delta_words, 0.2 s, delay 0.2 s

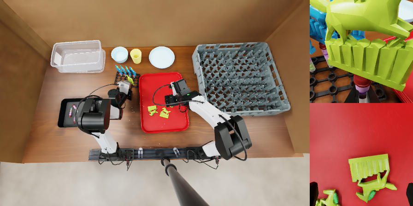R 110 830 290, -25 92 29, 95 17 27, 87. L -154 840 392, 38 32 87, 92 0 -40, 9. Camera 895, 0 95 31, 100 0 0

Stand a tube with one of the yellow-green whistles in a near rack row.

R right 4 down 5 near 3 tipaway 11 ccw 8 tipright 6 open 1 L down 1 tipaway 0 close 5
